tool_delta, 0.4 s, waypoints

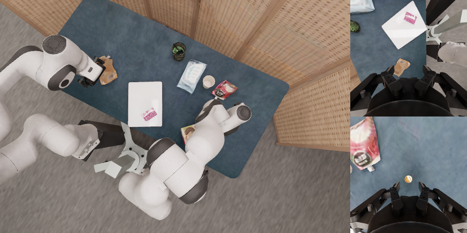R 301 1129 98, 0 100 0, 55 0 -83, 56. L -377 873 283, -1 100 1, -53 0 -85, 85. Camera 1186, 0 99 10, 100 0 0

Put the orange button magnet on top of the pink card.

R503497533500499500501
